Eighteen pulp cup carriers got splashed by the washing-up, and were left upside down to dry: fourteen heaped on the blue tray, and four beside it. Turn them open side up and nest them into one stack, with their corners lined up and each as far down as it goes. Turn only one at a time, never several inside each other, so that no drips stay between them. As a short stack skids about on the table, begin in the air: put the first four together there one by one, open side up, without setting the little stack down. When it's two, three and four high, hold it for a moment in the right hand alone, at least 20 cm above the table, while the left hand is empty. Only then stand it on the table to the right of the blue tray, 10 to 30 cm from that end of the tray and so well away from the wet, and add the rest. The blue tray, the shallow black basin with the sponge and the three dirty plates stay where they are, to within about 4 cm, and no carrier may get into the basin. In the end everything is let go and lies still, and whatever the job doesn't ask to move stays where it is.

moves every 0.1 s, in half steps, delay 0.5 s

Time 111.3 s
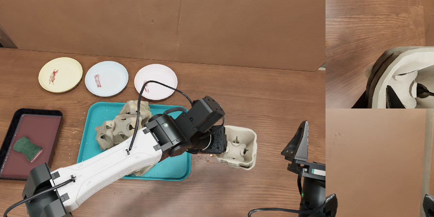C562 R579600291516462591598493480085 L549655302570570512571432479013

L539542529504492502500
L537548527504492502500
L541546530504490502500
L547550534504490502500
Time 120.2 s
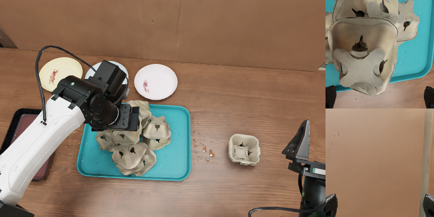C562 R579600291516462591598493480085 L475661317525596513597476490086

L484486501512502501500
L488482501512502501500
L492478499512500501500
L492478501512500499500
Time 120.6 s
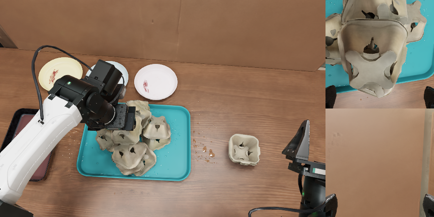C562 R579600291516462591598493480085 L472662318524596513597478490086

L494478499510500499500
L494478499510500499500
L494480501508500499500
L496490500
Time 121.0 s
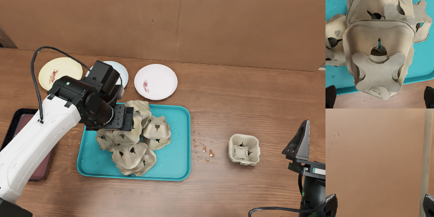C562 R579600291516462591598493480085 L471663318523597513597478489086

hold
hold
hold
hold
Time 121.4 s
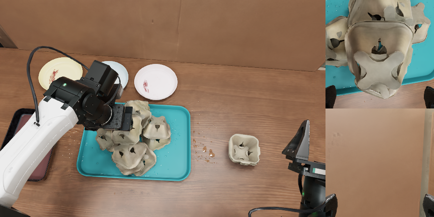C562 R579600291516462591598493480085 L470661318524596516597478488086

hold
L473504509493494491500
L445508517484488481500
L451508515484488481500
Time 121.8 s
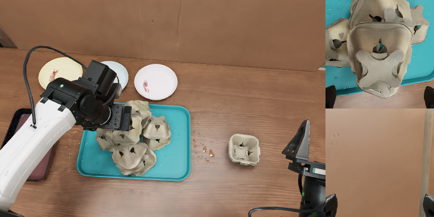C562 R579600291516462591598493480085 L470660318523596517597478488086

L459518508478492476500
L461530508473492472500
L467532507475494474500
L471544509475494472500
L474554506473494468500
L480552504473494472500
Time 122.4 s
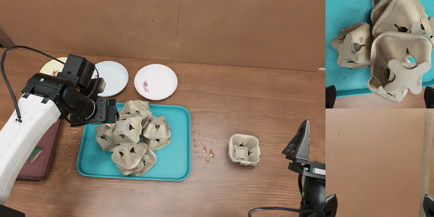C562 R579600291516462591598493480085 L460660322528595516596472499086

L482558504473492472500
L488554501475494472500
L484554503477492472500
L494542501482496478500
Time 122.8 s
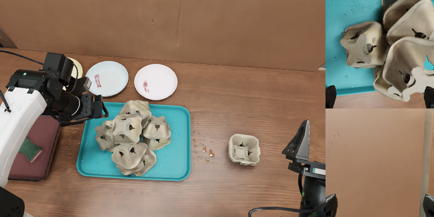C562 R579600291516462591598493480085 L450665325538592510592461509086

L508536499486498479500
L518534500488498483500
L518538500488496483500
L516538501487496485500
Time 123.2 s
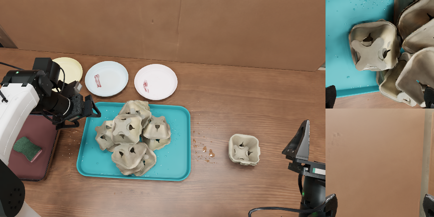C562 R579600291516462591598493480085 L444672327547588503586454520086

L514534501487496485500
L514532501487496487500
L512530501487494487500
L512530499489494487500
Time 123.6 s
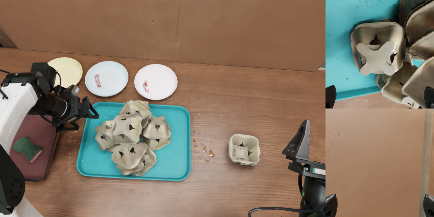C562 R579600291516462591598493480085 L444676327551586501583450523086

L512526499489494489500
L512522497489496491500
L512516499489496491500
L512516499489496491500
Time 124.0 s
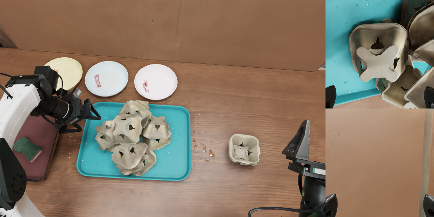C562 R579600291516462591598493480085 L444680327554584499582448525086

L512516499489496491500
L510514499491496493500
L508510499493496495500
L506504499496498496500
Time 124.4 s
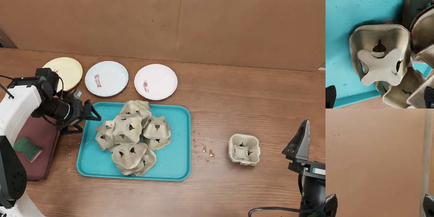C562 R579600291516462591598493480085 L445681327555583499581447525086

L504502500
hold
hold
hold
hold
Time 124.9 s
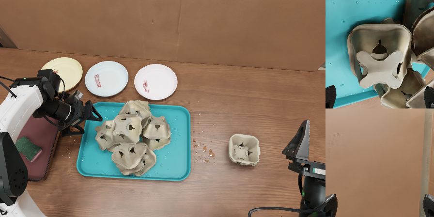C562 R579600291516462591598493480085 L446683327557582497579446529086

L516520499
L530544497498502502500
L535552493
L535548489492502501500
L525536492
L519528492
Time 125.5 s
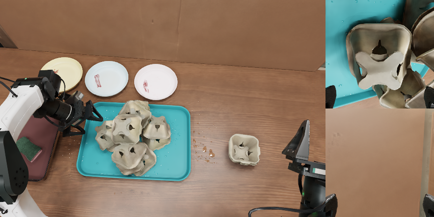C562 R579600291516462591598493480085 L446684328558581497578445529086

L513518493
L509510493
L506506495
L506506497
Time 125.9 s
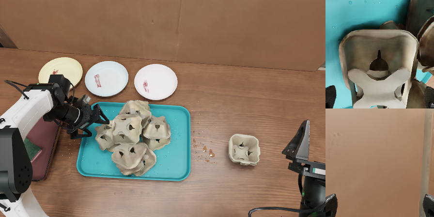C562 R579600291516462591598493480085 L451691328558581496579446529086

L506506495
L506506495
R475518494496488498460 L504506496500502500460
R453536488490474497460 L502504498500500500460
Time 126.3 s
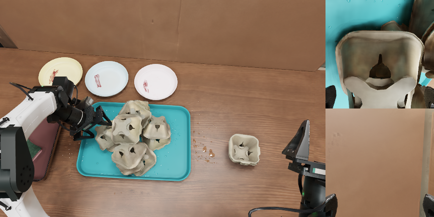C562 R579600291516462591598493480085 L452692327558581496579446530086

R455542490490474497474 L500502500500500500460
R445558491484466499492 L501492508504500502460
R439568492482462500500 L499482516508500501460
R449562493484468501500 L500480518510500501460
R445564491482464502500 L480458518510500501490
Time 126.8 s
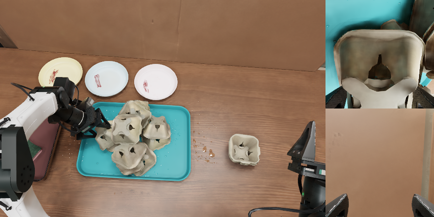C562 R577600291512463592598491484046 L452693327558581495579446530059

R441568489480462502500 L458436520508500501490
R451562491482468504500 L458434522510500501490
R449562491482466504500 L460424520524496498490
R447564489482466502500 L468412503529492493490
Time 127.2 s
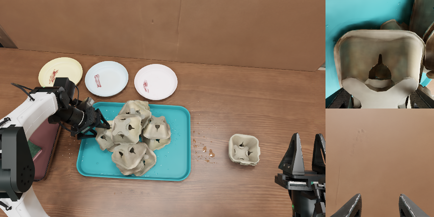C562 R568606288495467594599486501038 L452693327558581495579446530059

R451564489480468504500 L475402494531490491490
R451562489480468504500 L498400482533488485490
R449562487480468504500 L521410470530488479490
R451562489480470504500 L533418463526488475490
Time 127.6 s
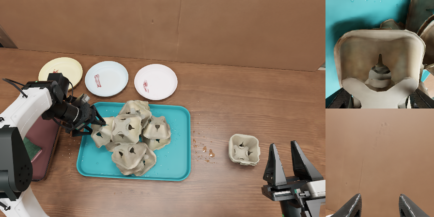C562 R559612286478473594597483518038 L448688328558581496578446531059

R447562487480468502500 L540416460523490472490
R444562485480466502500 L548416459523492468490
R449564487480468504500 L550422459521494468490
R449564487480468504500 L558424454517496466490
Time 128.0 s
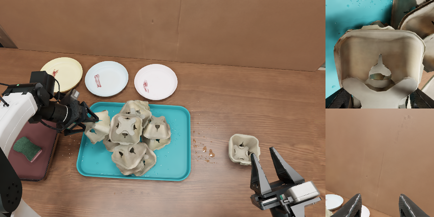C562 R551619284463480591592483534038 L447676325562578511573438527059

R447564487482466500500 L560426450515500464490
R451558487486470497500 L556430451513500465490
R448558485489470493500 L557436446511504463490
R444558483491470491500 L563442442508508461490
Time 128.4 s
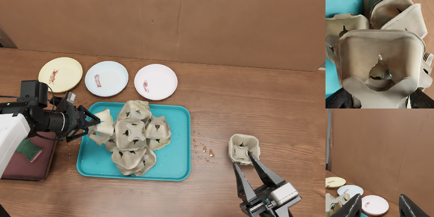C562 R543625281447487584585484551038 L453666320571567524563425521059

R450552485497472488500 L557450444505510463490
R450542485504474484500 L559458438501512464490
R448544485503472486500 L562464436499514464490
R455536488505478486500 L557470438497514468490
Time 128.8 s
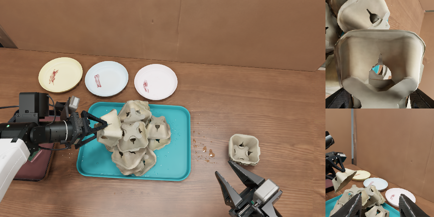C562 R534633279433494574574495567038 L462658313580552530550415512058

R457536492505478487500 L554478437493518469490
R459536496501480490500 L551484441491518471490
R462540498495482492500 L549488441490520475490
R478534504495492494500 L530490459488512483490
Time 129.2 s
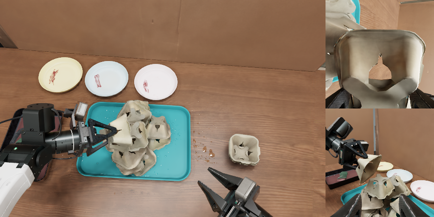C562 R524642276419501558558501581038 L472652305590534527535406502058

R481532508495494494500 L523490466491510487490
R481532510494496497500 L521488470495510488490
R479532510494494497500 L521486470497510490490
R483530510494498497500 L518488476497510490490
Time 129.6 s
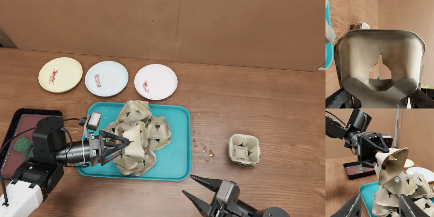C562 R516647273410505544544498590038 L481650297597519518520402497058

R487534511492498497500 L514490481499508492490
R489532509494500497500 L513494485497506494490
R489532509494500499500 L513498485497506494490
R487532507494498499500 L511496487499506494490
